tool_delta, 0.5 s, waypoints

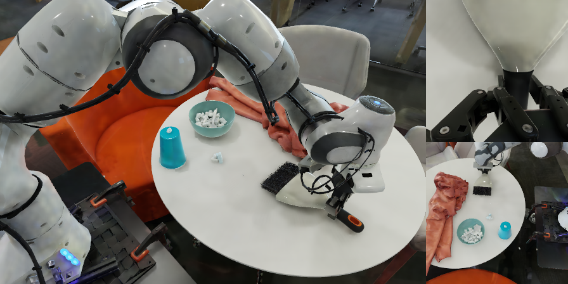R 332 675 466, 2 100 -3, 71 0 70, 36. Camera 701, 0 67 74, 100 1 0

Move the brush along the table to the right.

R502501507500504502520
